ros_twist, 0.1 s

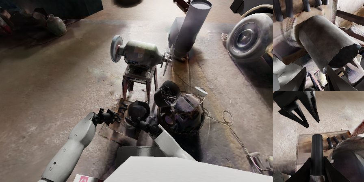R 347 108 217, 40 77 -49, 89 -46 0, 21. L 387 223 196, 29 -55 -79, 75 -38 54, 34. Base. Camera 161 59 1044, 47 2 -88, 2 -100 -1

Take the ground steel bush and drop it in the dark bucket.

right_twist: {linear: {x: 0.044, y: -0.263, z: 0.074}, angular: {x: -0.09, y: 0.06, z: -0.56}}
right_gripper: {position: 0.000}
left_twist: {linear: {x: -0.032, y: 0.003, z: -0.149}, angular: {x: 0.12, y: 0.35, z: -0.20}}
left_gripper: {position: 0.034}
cmd_vel: {linear: {x: 0.000, y: 0.000}, angular: {z: 0.00}}
